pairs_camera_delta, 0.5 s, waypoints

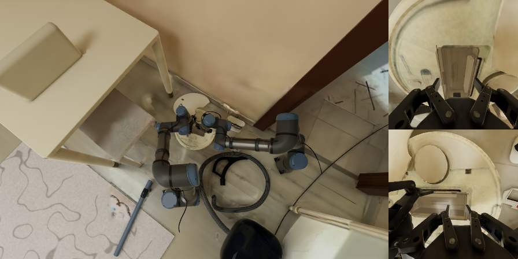R 66 10 1464, -12 24 96, 93 37 2, 45. L -4 -12 1479, 27 38 89, 35 -89 27, 88. Camera 1504, -1 -28 -96

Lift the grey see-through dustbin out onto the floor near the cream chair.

R: position x=+2 y=+1 z=+1 rotation rx=+0.0 ry=-0.1 rz=+0.0 grip=-1 | L: rotation rx=+0.0 ry=+0.0 rz=-0.1
